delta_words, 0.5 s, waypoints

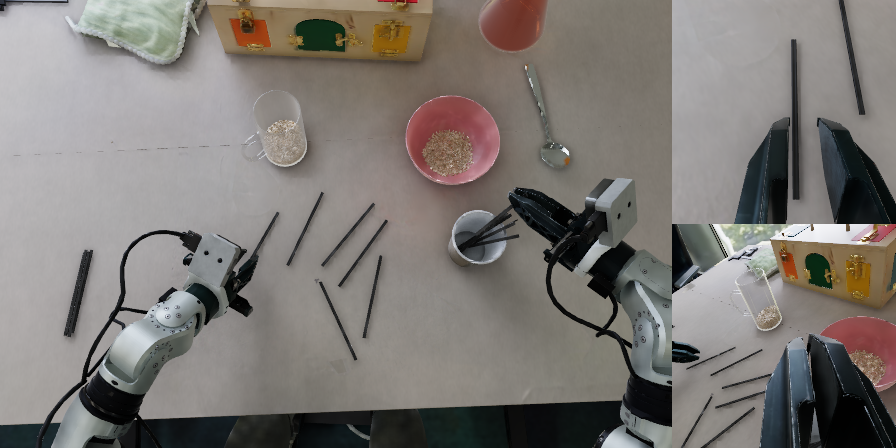R 200 649 184, -71 22 66, 70 30 65, 2. L -133 827 149, 41 66 63, 87 -9 -48, 16. Camera 860, -1 97 23, 100 1 0

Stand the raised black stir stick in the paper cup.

R right 2 tipaway 0 close 2 L left 1 up 1 away 2 tipaway 1 open 1
